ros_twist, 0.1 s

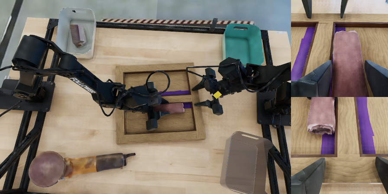R 29 -165 35, -9 71 -70, 99 12 0, 57. L -24 -47 39, 11 -85 -52, -99 -13 1, 38. Camera -276 25 795, 36 1 -93, 6 -100 1

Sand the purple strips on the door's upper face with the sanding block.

right_twist: {linear: {x: 0.000, y: 0.000, z: 0.000}, angular: {x: 0.00, y: 0.00, z: 0.00}}
right_gripper: {position: 0.056}
left_twist: {linear: {x: 0.004, y: -0.070, z: 0.000}, angular: {x: 0.00, y: 0.00, z: 0.00}}
left_gripper: {position: 0.000}
